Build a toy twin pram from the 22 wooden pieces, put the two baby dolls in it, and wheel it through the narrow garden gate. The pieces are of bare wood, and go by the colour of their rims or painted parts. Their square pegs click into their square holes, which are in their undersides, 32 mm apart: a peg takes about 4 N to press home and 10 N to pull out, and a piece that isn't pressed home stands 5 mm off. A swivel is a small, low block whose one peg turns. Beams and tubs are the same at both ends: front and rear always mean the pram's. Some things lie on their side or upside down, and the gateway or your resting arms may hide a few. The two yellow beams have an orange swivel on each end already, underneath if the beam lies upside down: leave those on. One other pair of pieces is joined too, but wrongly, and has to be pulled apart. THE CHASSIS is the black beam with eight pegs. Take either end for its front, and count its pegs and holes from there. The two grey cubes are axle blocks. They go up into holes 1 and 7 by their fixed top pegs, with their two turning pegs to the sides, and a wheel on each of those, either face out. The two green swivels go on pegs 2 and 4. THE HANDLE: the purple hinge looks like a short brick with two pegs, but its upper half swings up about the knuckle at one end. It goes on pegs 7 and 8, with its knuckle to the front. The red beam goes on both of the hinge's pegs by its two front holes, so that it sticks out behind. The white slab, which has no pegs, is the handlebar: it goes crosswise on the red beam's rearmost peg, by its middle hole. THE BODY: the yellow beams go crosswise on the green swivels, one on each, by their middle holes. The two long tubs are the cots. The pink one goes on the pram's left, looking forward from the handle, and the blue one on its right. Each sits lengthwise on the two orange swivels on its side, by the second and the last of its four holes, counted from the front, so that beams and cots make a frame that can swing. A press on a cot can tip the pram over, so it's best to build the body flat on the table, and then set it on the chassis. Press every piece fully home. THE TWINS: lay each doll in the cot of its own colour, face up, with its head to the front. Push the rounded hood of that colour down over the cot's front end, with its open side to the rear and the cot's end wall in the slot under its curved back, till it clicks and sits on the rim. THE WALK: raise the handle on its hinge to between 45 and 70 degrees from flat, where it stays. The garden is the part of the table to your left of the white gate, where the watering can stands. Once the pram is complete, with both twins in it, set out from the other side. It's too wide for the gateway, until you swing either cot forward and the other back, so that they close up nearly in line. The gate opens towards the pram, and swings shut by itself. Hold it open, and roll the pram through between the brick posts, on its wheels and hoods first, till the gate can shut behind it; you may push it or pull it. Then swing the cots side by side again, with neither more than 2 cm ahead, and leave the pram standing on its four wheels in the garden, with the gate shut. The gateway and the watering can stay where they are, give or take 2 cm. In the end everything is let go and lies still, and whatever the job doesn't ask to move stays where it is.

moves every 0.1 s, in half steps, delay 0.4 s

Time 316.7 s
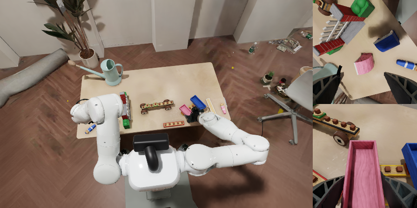C562 R554804391458572555579499561052e612711301 L400769378502591542447537424069e448653329

R517488481
R515492483
R511494489
R502500498
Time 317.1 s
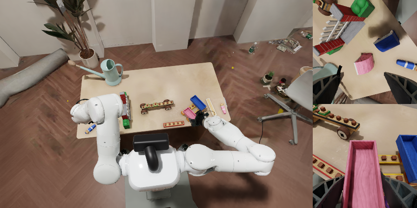C562 R560801383459573555579499561052e613709289 L400769378502591542447537424069e448653329

R493504508
R491508511
R493510512
R495508508
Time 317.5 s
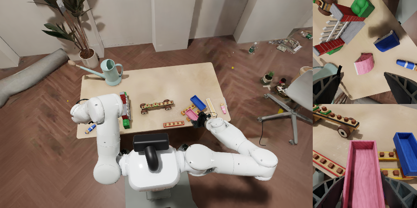C562 R562800381459573555580499560052e613708285 L400769378502591542447537424069e448653329

R498504502
hold
hold
hold
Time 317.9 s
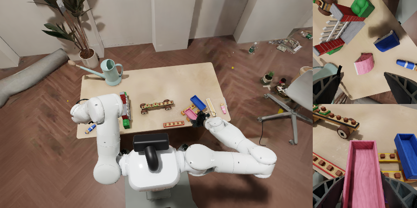C562 R561801382459572555580499561052e613708288 L400769378502591542447537424069e448653329

R498502506
R495504510
R493504510
R493504510
R491504511
R493502512
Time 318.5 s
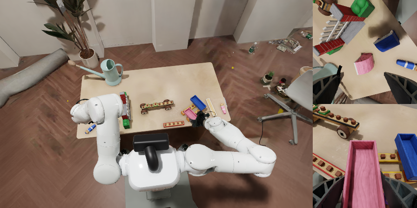C562 R560801383459572555580499560052e613709289 L400769378502591542447537424069e448653329

R493502512
R493504514502500502490
R493502512
R493504510
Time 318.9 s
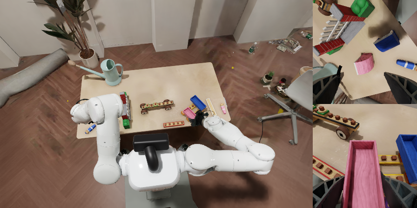C562 R559802385459573555580499560052e613709292 L400769378502591542447537424069e448653329

R491504509
R493504510
R493504510
R493504512
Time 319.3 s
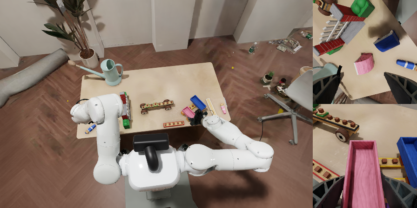C562 R558803387458572556580500560052e613710294 L400769378502591542447537424069e448653329

R491504509
R493504510
R491504511
R493504510
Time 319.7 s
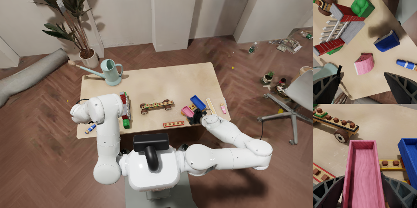C562 R556803389458572556580500560052e613710297 L400769378502591542447537424069e448653329

R493504510
R493506512502500500490
R493504510
R493506508
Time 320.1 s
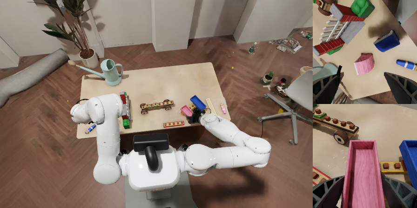C562 R555804391458572556580500560052e612711299 L400769378502591542447537424069e448653329

R493504512
R491504509
R491504509
R491504511
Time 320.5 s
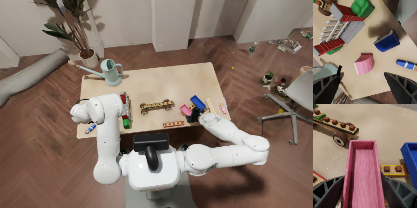C562 R553805393458571556580499560052e612711302 L400769378502591542447537424069e448653329

R493502510500498502490
R498502506
R502504504
hold
